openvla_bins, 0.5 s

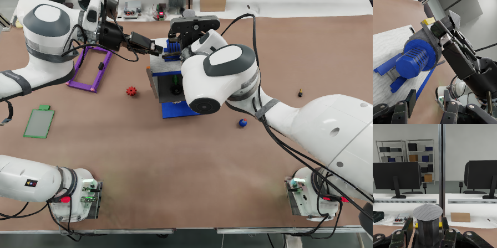R 7 -333 623, -11 -84 53, 99 -11 3, 44. L -93 -236 624, 92 18 35, 33 13 -93, 43. Camera 935, -1 -35 -94

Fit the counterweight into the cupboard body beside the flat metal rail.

131 150 114 128 128 128 131 99 128 137 122 100 128 143
